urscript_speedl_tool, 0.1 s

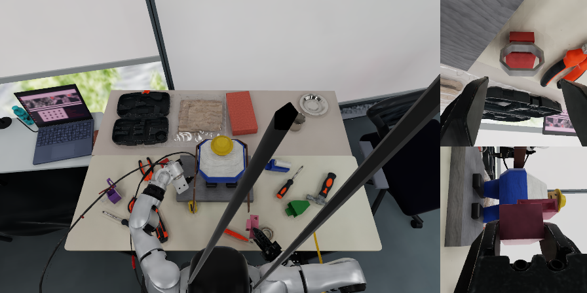R 112 844 160, -62 1 78, -1 -100 0, 32. L -197 906 410, -28 86 42, -83 1 -56, 58. Camera 981, 0 87 49, 100 0 0

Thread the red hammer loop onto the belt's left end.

speedl(in_tool([-0.027, -0.001, 0.026, -0.02, 0.03, 0.01]), a=5) # right
rq_move(255) # right
speedl(in_tool([0.000, 0.000, 0.000, 0.00, 0.00, 0.00]), a=5) # left
rq_move(74) # left
